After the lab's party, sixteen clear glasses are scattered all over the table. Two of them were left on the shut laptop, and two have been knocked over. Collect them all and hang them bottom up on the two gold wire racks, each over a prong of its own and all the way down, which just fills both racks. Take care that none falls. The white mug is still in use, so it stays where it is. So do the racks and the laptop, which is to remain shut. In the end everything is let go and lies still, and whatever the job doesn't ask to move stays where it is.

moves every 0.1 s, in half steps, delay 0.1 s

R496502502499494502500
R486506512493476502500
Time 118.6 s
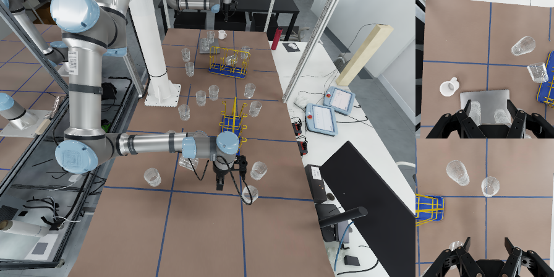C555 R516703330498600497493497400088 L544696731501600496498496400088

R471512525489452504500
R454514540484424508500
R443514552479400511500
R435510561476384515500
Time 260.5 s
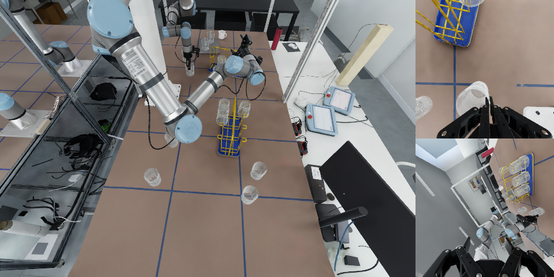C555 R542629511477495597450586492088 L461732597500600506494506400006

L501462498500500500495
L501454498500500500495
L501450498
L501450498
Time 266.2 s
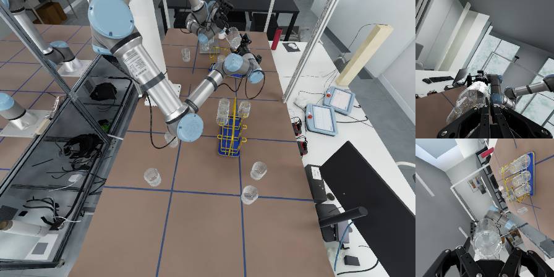C555 R541629514477495597450586492088 L531623524528508404418451472006

R497498508500500500493 L501502496
R498498506500500500460
R496498505500500500460
R498498503500500500460 L498502499500500500540
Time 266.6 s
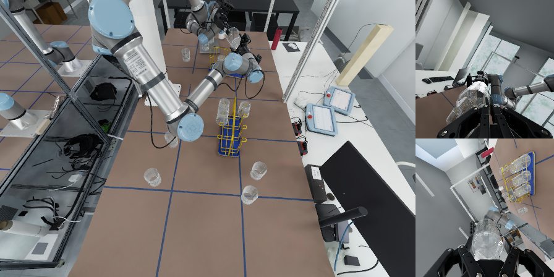C555 R541629515477496597450586492082 L532623523528508404418451472006

R498498503500500500460 L498502499500500500540
R502492491500498500470 L497492508500500500540
R503484482500498500470 L495484516500500500540
R505476474500498500470 L493476525500500500540
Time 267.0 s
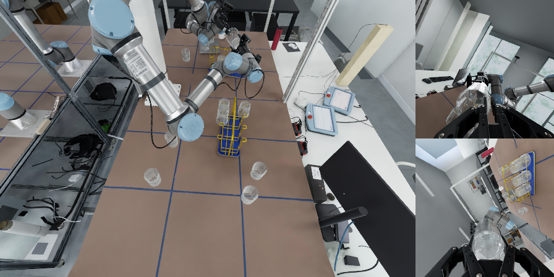C555 R541628515477496597450586492071 L531623523528508404418451472023

R510472467 L493470535500500500540
R511470463 L494468538500500500540
R510472465 L493470535500500500540
R506480472 L495478526500500500536
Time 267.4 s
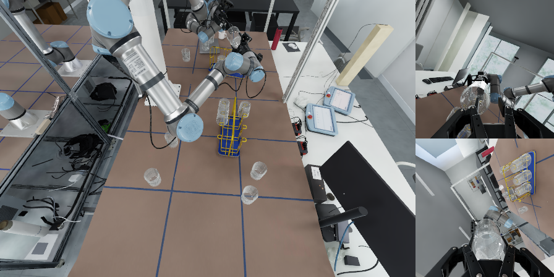C555 R541626513477495597450586492071 L531621526528508404418451472052

R505488481 L497486520500500500523
R503494487 L499492512500500500509
R503496492 L500496510
R502498494 L501498506
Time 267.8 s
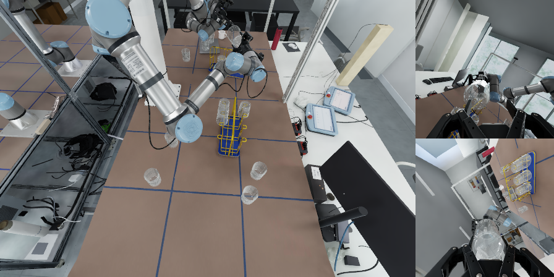C555 R542623510476496597450586492071 L530618528528507404418451472087

R502498494 L501500506
R502500497 L499500504
hold
hold
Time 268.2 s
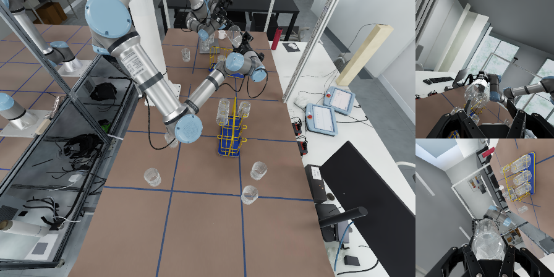C555 R542623509477496597450586492071 L530618529528508404418451472088

R497504500
R487514497497496498490
R472528491491492496490
R452544483483486492490
R434564474474480491490
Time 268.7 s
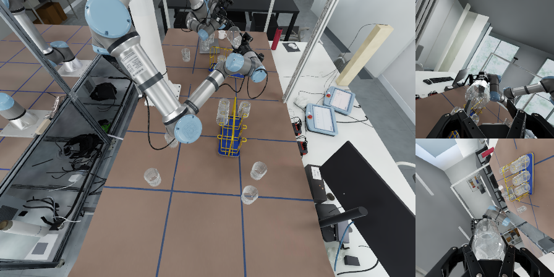C555 R542624509476496597451586491071 L530618529528508404418451472088

R418582462467476487490
R403600449461470485490
R396616432455468480490
R390630416447466477490
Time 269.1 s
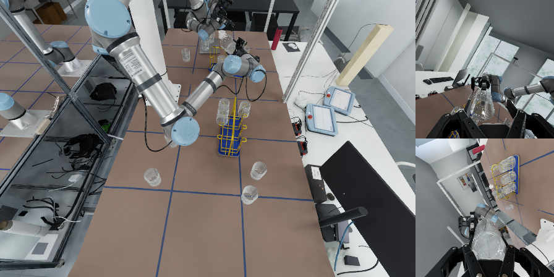C555 R533632505468508594456587477071 L530618529528508404418451472088

R393642400442464473490
R399650382438464470490
R408656367434464464490
R423656350431466462490
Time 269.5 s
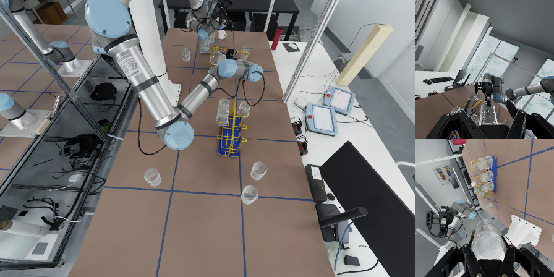C555 R519650493456535582471582450071 L530618529528508404418451472088

R439654337429468458490
R457646329428470455490
R475634322428474452490
R495620320431476449490
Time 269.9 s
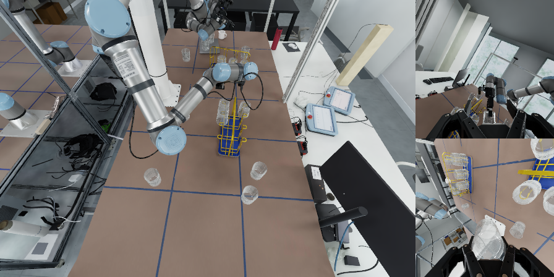C555 R510669474454564561493566425071 L530618529528508404418451472088

R512604320432480448490
R528586325436484446490
R541568332439486445490
R548550342443490446490
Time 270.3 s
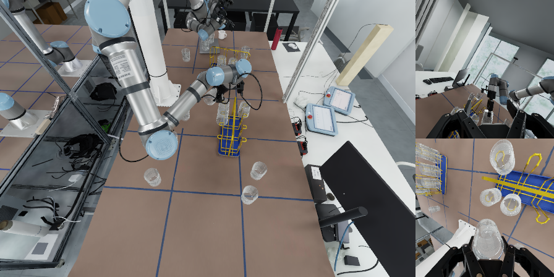C555 R511683453466587536512541410071 L530618529528508404418451472088

R554534355448492450490
R554520370454494455490
R552510389460496460490
R546502407467498464490
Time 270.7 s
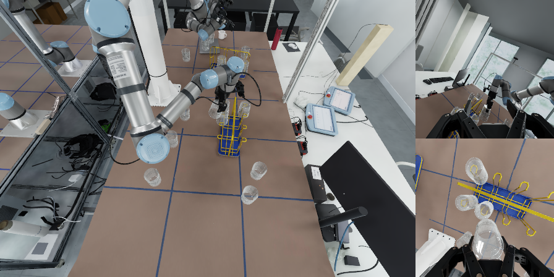C555 R517688435484598514522517404071 L530618529528508404418451472088

R539498426475498471490
R527496448481498478490
R517496468488498486490
R511496483493500492490
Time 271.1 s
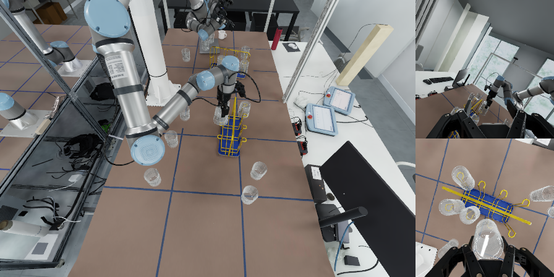C555 R522688425497600502524503403071 L530618529528508404418451472088

R506498492
hold
hold
hold
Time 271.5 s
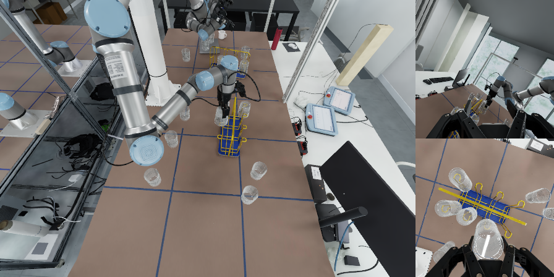C555 R522688423500600500524500403071 L530618529528508404418451472088

hold
R502512501
R504522501
R504530501
R503540500
R503544500
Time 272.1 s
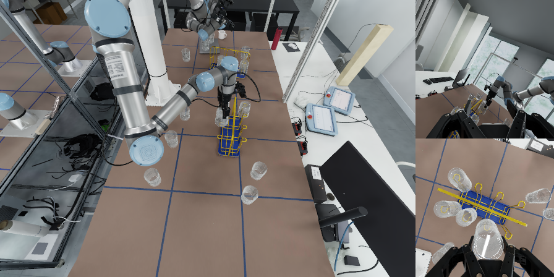C555 R523689423500600500523500403071 L530618529528508404418451472088

R500548500
R500550500
R500552500
R498552499
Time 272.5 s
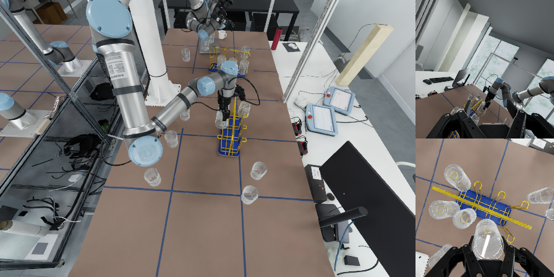C555 R524694423500600500523500403071 L530618529528508404418451472088

R498554499
R497544500
R497544500
R497544500
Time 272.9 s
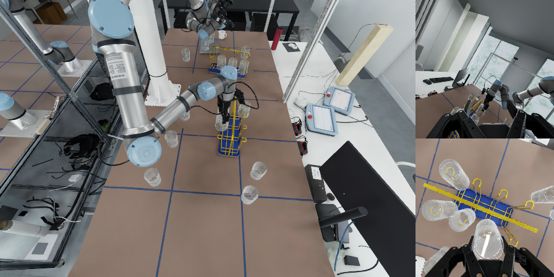C555 R524700423500600500523500403071 L530618529528508404418451472088

R497548500
R498550499
R498552499
R498552499
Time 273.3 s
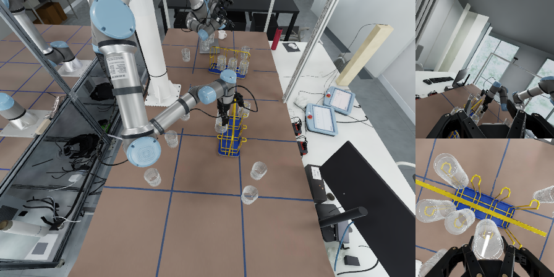C555 R524705423500600500523500403071 L530618529528508404418451472088

R498552499
R497544500
R497534500
R497524500
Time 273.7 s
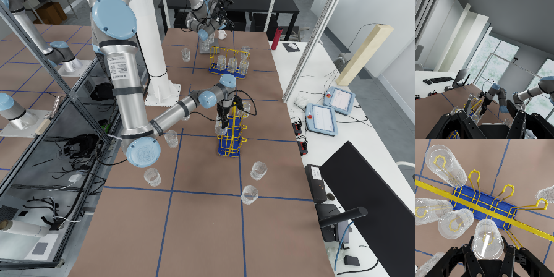C555 R524711423500600500523500403071 L530618529528508404418451472088

R497516500
R498512499
R498508499500500500514
R498508499500500500509
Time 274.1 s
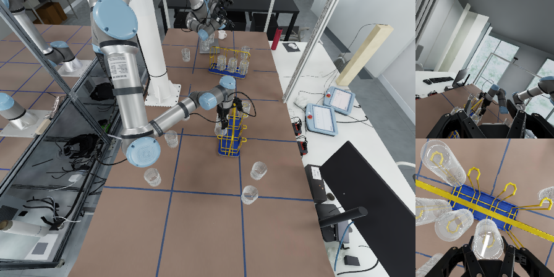C555 R524713423500600500523500403071 L530618529528508404418451472088

R497494500500500500509
R497480500500500500509
R499468502500500500507
R500458500
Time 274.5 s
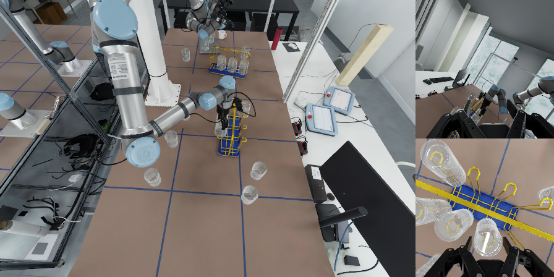C555 R523713423500600500523500403081 L530618529528508404418451472088

R500454500
R499452502
R499450502
R499450502
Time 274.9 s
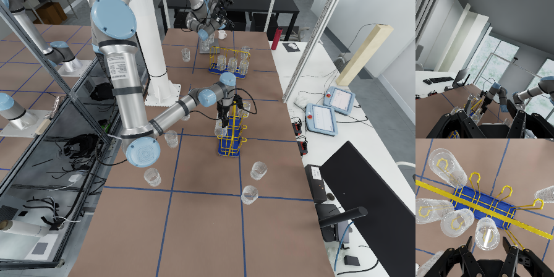C555 R523708423500600500523500403080 L530618529528508404418451472088

R499462502
R499462502
R500460500
R500456500
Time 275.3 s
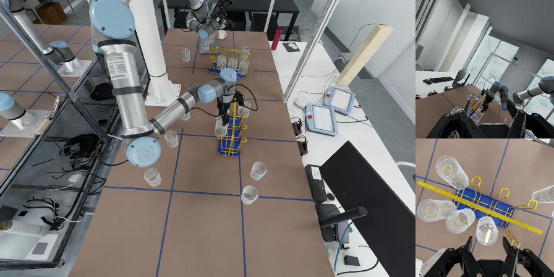C555 R523702423500600500523500403080 L530618529528508404418451472088

R500454500
R499452502
R499450502
R499450502
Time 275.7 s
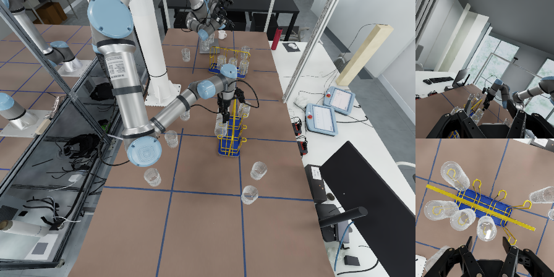C555 R524697423500600500523500403080 L530618529528508404418451472088

R499450502
R499462502
R499474502
R499484502
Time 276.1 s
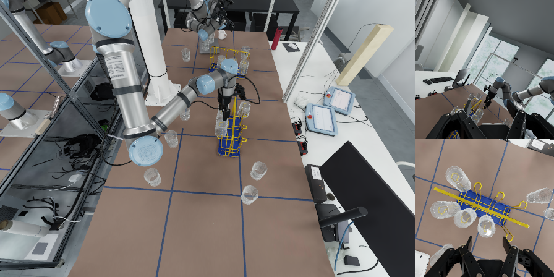C555 R523691423500600500523500403080 L530618529528508404418451472088

R500492500
hold
hold
hold
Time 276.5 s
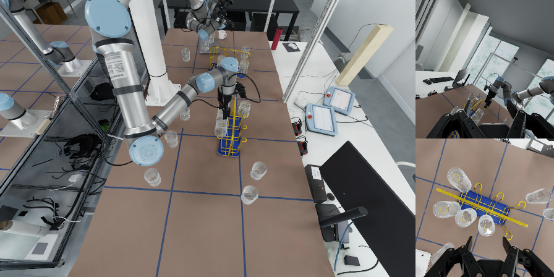C555 R523690423500600500523500403080 L530618529528508404418451472088

hold
hold
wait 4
R492510507499496502500
R474530528498486503500
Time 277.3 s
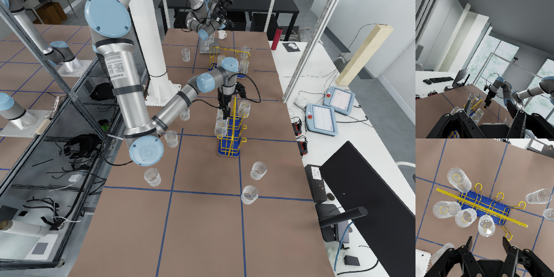C555 R524690423500600500523500403080 L530618529528508404418451472088

R445560559498472503500
R411592593496454505500
R373618627496438505500
R336636651498426506500
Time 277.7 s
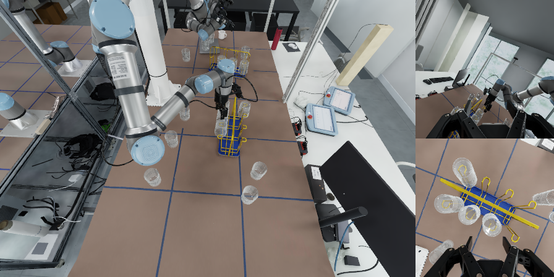C555 R518696429499600498533499406080 L530618529528508404418451472088

R362606624499440504500
R340606630502434504500
R323598632508434503500
R304594637510430503500
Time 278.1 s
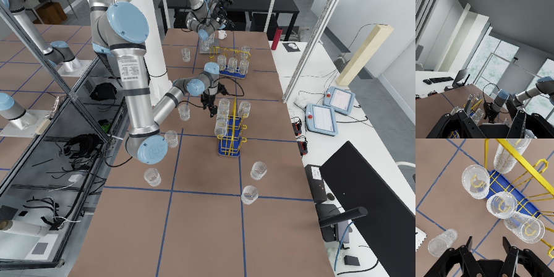C555 R500711445497600497558499418080 L530618529528508404418451472088

R342570608510446503500
R342556601510448503500
R360542584510456503500
R383530567509464502500
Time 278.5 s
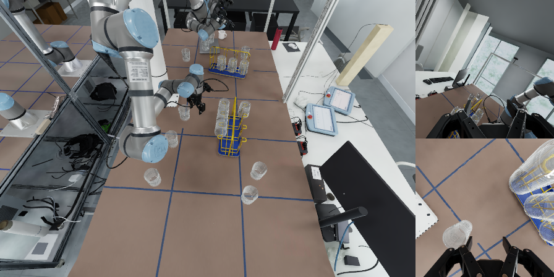C555 R482720458496600500574503433080 L530618529528508404418451472088

R419518546507476500500
R450510529504486501500
R473504515503492500500
R488500509
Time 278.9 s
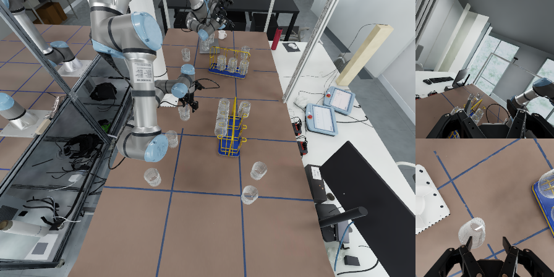C555 R468724465495600502583505445080 L530618529528508404418451472088

R495498504
R498498503
hold
hold
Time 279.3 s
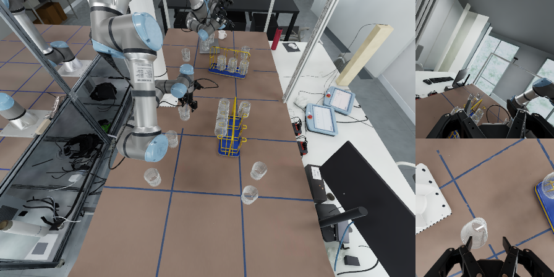C555 R467724466495600503584505446080 L530618529528508404418451472088

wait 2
R500512500500500500460
R500524500500500500460
R499536502500500500460
R497544500
